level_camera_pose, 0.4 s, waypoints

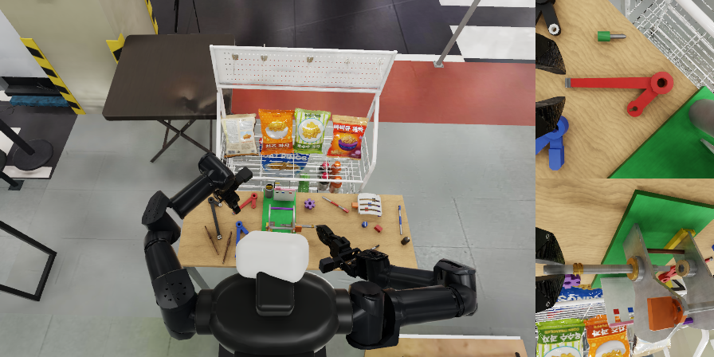R 226 1271 499, -47 43 78, 3 -87 49, 11. L -141 1294 597, 6 100 4, 67 -1 -74, 30. Camera 1347, 1 86 50, 100 -1 0
R556818375453543578503413549011 L465823399506600504567499426030

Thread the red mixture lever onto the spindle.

R557818375453543577502413549000 L465824401501600502568500427030
